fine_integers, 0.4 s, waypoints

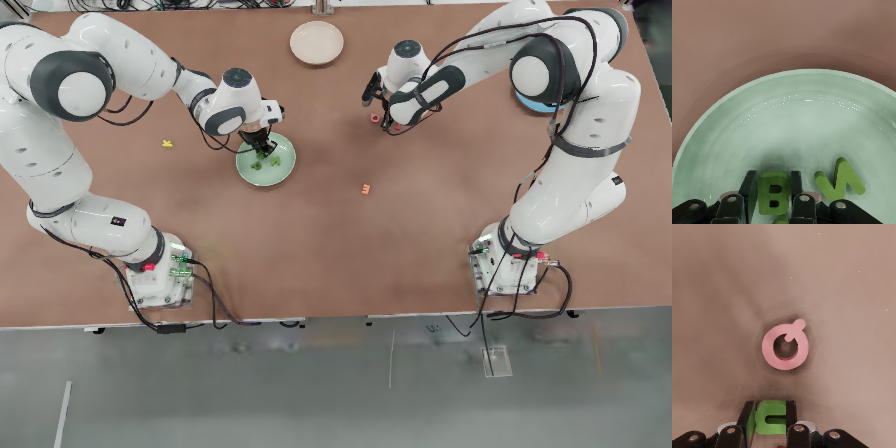R 442 -210 13, 0 1 -100, 90 -44 0, 23. L 341 223 26, 0 1 -100, -50 -87 0, 24. Camera -279 -1 1122, 31 -1 -95, -3 -100 0
44171,-21028,1291,-26605,-16597,-22,2310,34136,22330,2635,-30310,8043,68,2392

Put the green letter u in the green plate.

44037,-20898,5129,-26591,-16602,16,32,34135,22338,1920,-30297,8074,42,3769
